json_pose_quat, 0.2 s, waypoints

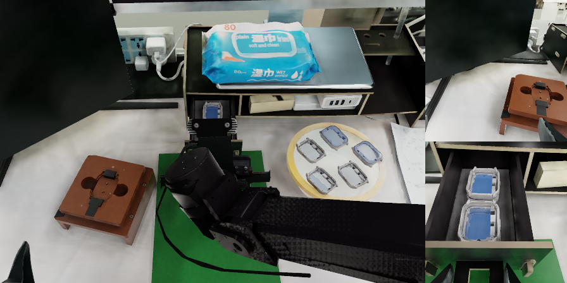R 426 -1 79, 86 -2 -50, -2 -100 0, 37. L 249 298 146, 99 -4 -12, -4 -100 3, 88. Camera 72 19 604, 59 -3 -80, -5 -100 0
{"right": {"position": [0.426, -0.001, 0.079], "rotation": [0.007, 0.867, -0.008, 0.498], "gripper": 0.037}, "left": {"position": [0.249, 0.298, 0.146], "rotation": [0.023, 0.747, -0.006, 0.665], "gripper": 0.088}}

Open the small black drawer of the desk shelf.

{"right": {"position": [0.421, -0.004, 0.078], "rotation": [0.009, 0.871, -0.005, 0.491], "gripper": 0.028}}
